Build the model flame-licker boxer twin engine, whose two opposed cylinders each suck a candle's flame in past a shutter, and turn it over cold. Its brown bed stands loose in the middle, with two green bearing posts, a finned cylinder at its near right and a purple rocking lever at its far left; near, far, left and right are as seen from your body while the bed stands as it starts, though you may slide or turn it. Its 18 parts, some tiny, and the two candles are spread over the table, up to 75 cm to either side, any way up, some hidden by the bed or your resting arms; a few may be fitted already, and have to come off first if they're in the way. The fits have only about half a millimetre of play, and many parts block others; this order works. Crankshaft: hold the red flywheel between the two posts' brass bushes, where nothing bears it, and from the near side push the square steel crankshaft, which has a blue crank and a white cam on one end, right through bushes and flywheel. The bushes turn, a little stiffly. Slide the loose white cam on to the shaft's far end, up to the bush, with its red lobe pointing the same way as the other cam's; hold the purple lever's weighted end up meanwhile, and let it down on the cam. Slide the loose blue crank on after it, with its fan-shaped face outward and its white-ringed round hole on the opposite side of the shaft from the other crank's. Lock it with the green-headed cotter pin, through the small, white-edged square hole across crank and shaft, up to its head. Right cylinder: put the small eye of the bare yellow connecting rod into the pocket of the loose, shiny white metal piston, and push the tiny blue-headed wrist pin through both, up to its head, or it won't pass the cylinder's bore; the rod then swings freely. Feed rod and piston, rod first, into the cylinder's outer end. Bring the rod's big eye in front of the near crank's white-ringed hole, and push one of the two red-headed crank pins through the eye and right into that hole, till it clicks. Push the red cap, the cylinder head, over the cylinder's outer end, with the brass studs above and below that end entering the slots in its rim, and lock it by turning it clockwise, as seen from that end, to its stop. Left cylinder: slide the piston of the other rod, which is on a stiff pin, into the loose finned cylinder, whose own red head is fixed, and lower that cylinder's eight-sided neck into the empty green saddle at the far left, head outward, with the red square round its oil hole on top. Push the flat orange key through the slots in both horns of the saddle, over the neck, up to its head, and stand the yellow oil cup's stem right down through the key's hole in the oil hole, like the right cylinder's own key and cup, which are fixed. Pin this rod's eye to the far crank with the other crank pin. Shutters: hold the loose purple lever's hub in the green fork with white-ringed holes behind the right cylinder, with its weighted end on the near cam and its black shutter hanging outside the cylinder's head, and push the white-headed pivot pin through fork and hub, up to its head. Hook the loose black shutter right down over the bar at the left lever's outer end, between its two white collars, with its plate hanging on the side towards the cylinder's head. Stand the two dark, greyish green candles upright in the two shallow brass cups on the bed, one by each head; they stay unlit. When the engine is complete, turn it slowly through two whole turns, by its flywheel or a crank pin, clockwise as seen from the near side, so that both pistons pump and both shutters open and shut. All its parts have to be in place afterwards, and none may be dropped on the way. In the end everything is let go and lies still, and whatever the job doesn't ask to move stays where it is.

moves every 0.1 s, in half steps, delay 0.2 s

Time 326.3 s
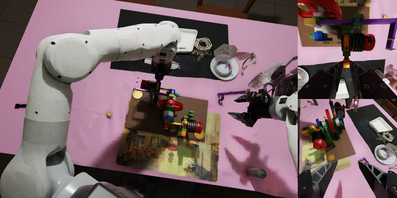C571 R583692304453584527549500587056e588626213 L512700345496600502402496518016e453600307

L499500494499500498490
L499500494
L498500492
L498500492
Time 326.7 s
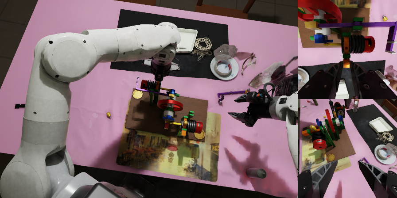C571 R583692304453584527549500587056e588626213 L512700344497600502402497518016e452599307

L498500492
L499500494499500498490
hold
hold
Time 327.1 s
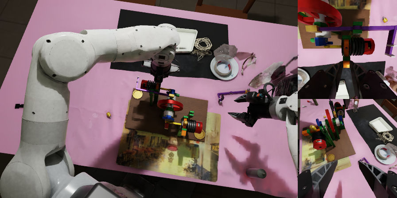C571 R583692304453584527549500587056e588626213 L512700342498600502402497518016e451599307

hold
hold
L499500498500500500514
L499500498500500500507
L499500498500500500505
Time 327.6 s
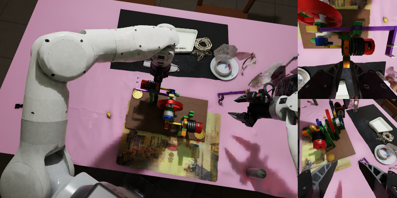C571 R583692304453584527549500587056e588626213 L511700342498600502402498518016e451599307

hold
hold
hold
hold
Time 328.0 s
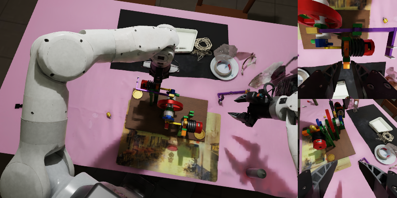C571 R583692304453584527549500587056e588626213 L511700342498600501402498518023e451598307

L499496503
L501492502
L501484502
L500478500
L501474502
L500474500
L500484500
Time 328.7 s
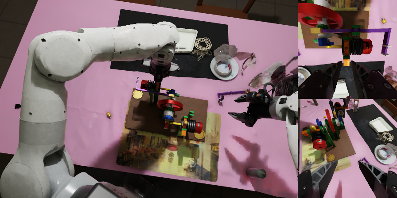C571 R583692304453584527549500587056e588626213 L511697342498600502402498518023e450597307

L500494500
hold
hold
L493500499498500501500e490504503
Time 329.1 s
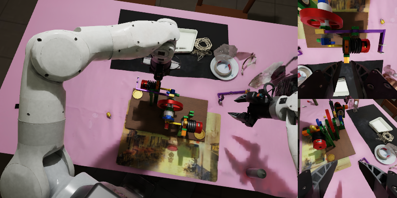C571 R583692304453584527549500587056e588626213 L511694342498600502402498518023e449596306

L469500501493496499500e464514512
L437500501486494498500e427526520
L411498506483492498500e398540522
L397496511485490497500e382548517
L390494515488488495500e380552504
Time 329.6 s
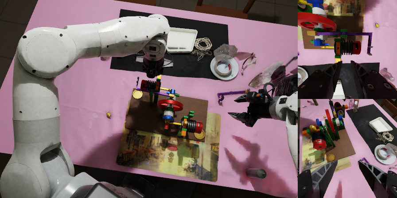C571 R583692304453584527549500587056e588626213 L500694343498600494401499515023e436601309

L393494516491488496500e388550493
L410496513494490497500e412542487
L443498507496494497500e447526489
L479500502e478510493
